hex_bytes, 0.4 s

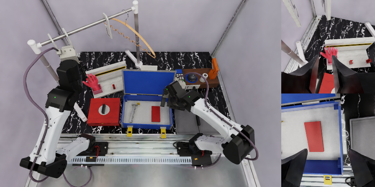R 172 808 391, -6 86 50, 98 15 -13, 81. L -301 566 467, -29 25 92, 96 3 29, 24. Camera 947, 0 86 50, 100 0 0

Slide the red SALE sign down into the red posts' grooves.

6516A38857A36EF70E09D800800800800800800B79
